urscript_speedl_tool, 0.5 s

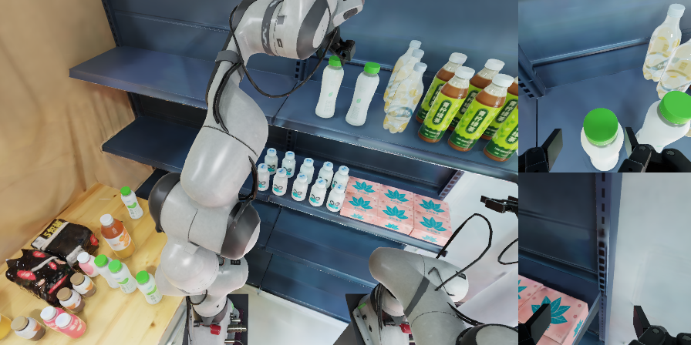R 816 704 601, -1 53 85, 100 0 1, 88. L 213 315 782, 41 71 57, 80 1 -60, 70. Camera 1118, 2 71 71, 100 -2 0

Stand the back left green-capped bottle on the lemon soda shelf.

speedl(in_tool([0.000, 0.000, 0.000, 0.00, 0.00, 0.00]), a=5) # right
rq_move(0) # right
speedl(in_tool([-0.016, 0.001, -0.092, 0.00, 0.00, 0.00]), a=5) # left
rq_move(50) # left
